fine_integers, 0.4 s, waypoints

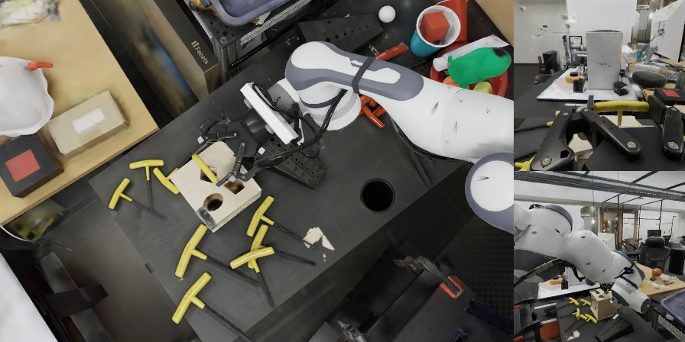R 650 46 216, 14 99 -7, 99 -14 -1, 77. Camera 474 108 1387, 8 -11 -99, -74 -67 1
64991,4618,21589,-13716,-11795,-12661,7749

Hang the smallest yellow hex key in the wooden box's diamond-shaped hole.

65345,4527,17649,-13662,-11758,-12730,3720
